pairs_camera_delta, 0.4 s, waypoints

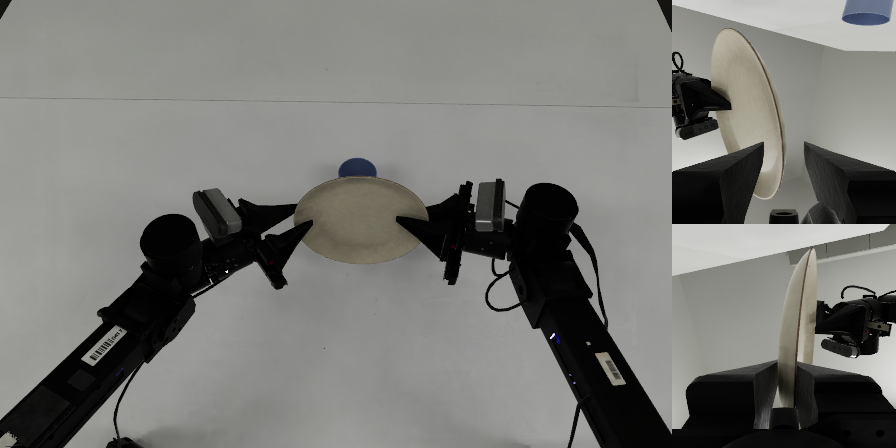R 98 -7 703, -96 -21 18, -28 73 -62, 8. L -52 -8 701, 84 -43 34, -54 -64 54, 34. Camera 850, 0 -51 -86

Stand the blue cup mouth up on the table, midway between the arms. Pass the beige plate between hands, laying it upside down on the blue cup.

R: grip=-8 | L: position x=-25 y=+14 z=-6 rotation rx=-0.9 ry=-0.8 rz=-0.1 grip=+12
